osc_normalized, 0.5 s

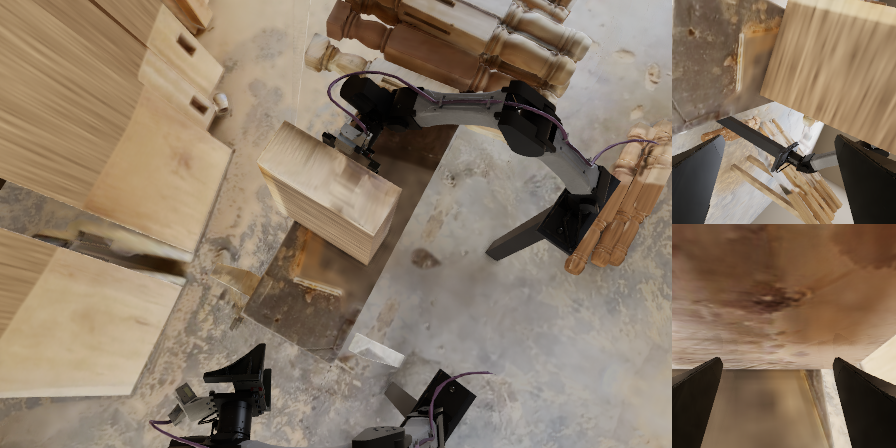R 476 5 92, -5 97 -25, 100 7 4, 87. L 355 411 200, 52 -66 -54, 35 -41 84, 86. Camera 271 290 1239, 12 -17 -98, -80 -60 0

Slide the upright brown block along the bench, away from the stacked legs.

[-0.001, -0.005, -0.007, -0.003, 0.002, 0.008, -1.00, 0.002, 0.003, 0.001, 0.000, 0.000, 0.000, -1.00]
